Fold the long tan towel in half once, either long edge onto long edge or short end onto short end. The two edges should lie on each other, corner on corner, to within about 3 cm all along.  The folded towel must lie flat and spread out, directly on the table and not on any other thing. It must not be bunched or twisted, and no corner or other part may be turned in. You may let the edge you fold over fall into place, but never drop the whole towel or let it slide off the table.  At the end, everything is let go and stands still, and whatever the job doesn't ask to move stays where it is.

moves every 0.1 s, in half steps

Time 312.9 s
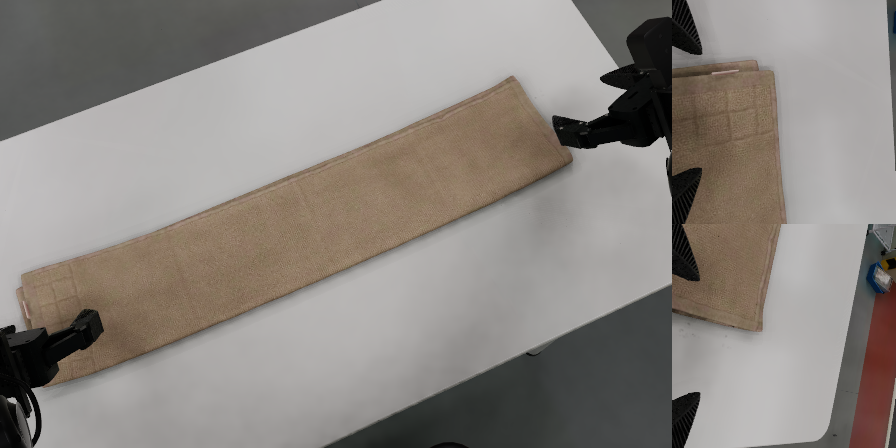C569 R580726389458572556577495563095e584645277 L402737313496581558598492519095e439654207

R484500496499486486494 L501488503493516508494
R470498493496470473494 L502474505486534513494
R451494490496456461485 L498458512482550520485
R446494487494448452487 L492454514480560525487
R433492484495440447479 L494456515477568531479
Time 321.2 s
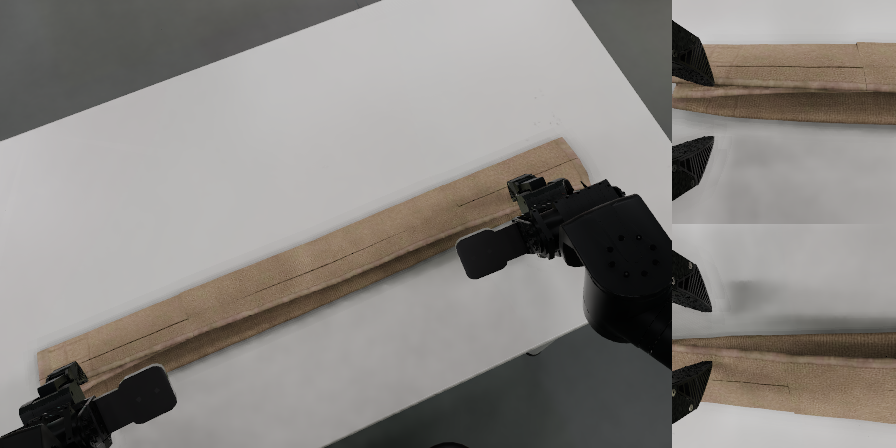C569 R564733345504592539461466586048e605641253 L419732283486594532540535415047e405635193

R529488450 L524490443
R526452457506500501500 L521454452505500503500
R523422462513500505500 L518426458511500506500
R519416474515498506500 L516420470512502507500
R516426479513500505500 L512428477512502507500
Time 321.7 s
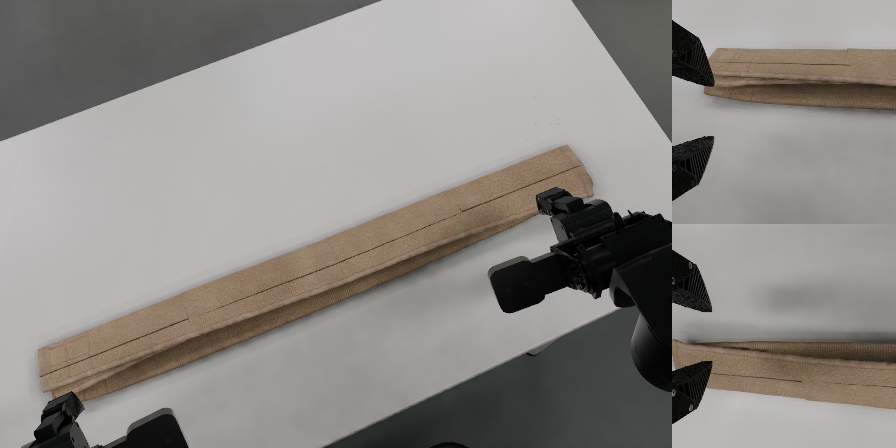C569 R568718336501589546463457582048e614633242 L423717274482590539538543418047e402631185

R510458490508500502500 L508460486505500503500
R506486497 L505490491
R504498502
R503496504
R503496504
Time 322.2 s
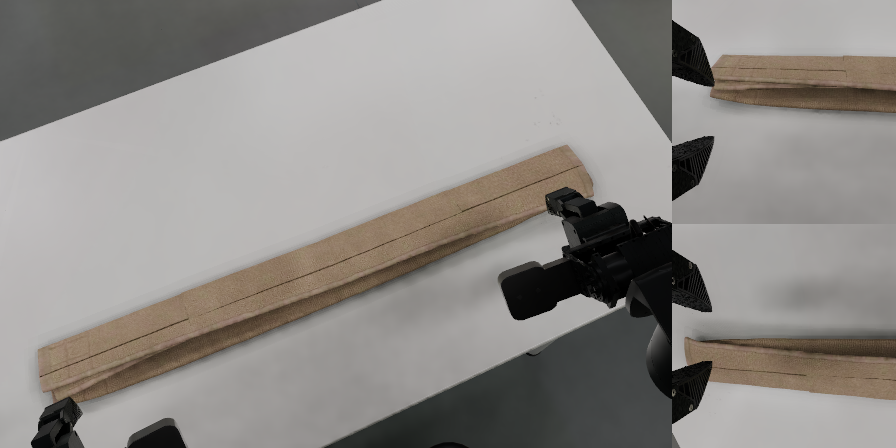C569 R569715335500588548463456582048e616630239 L424714272481590540538544419047e402629184

R503496504
R501498503
hold
hold
hold
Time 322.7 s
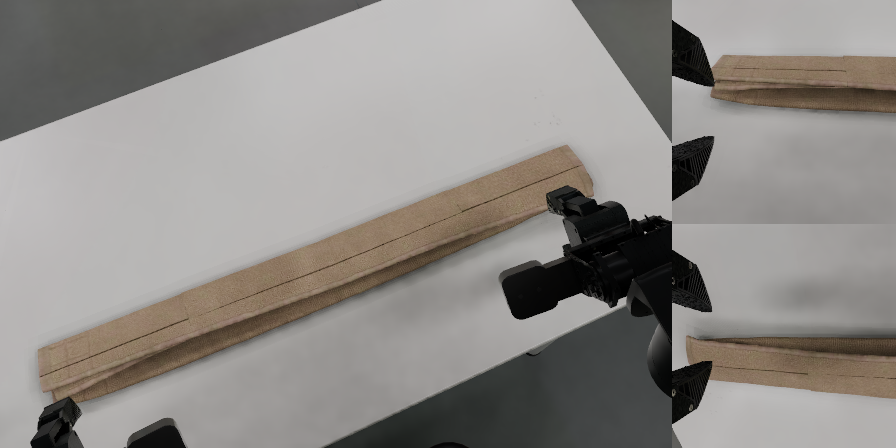C569 R569715335500587548463455581048e617630239 L424714272481590540538544419047e402629184

hold
hold
hold
hold
hold
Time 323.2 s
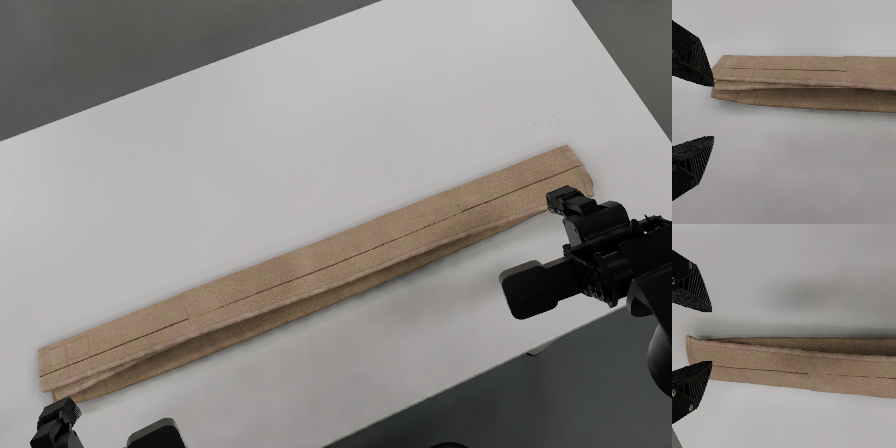C569 R569715335500587548463455581048e617630239 L424714272481590540538544419047e402629184

hold
hold
hold
hold
hold
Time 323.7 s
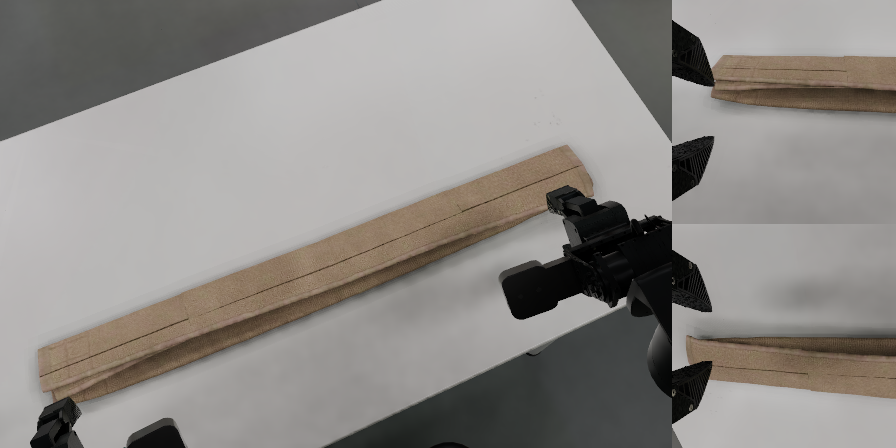C569 R569715335500587548463455581048e617630239 L424714272481590540538544419047e402629184

done
